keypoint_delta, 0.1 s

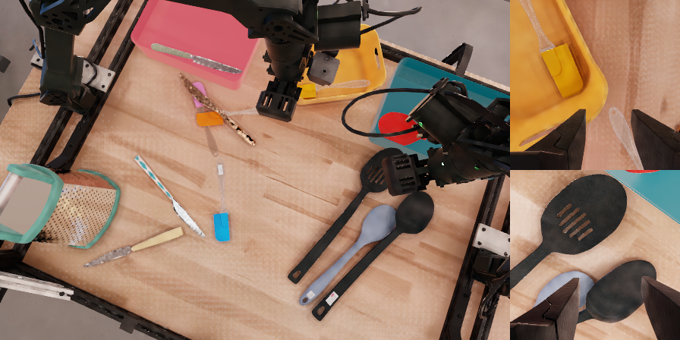R 298 577 88, 1 100 0, 98 -1 18, 37. L 71 589 259, 18 98 -3, -33 3 -94, 28. Camera 700, 0 99 17, 100 0 0

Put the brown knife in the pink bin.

R457510475492499519501501474 L462509476467504503487504504
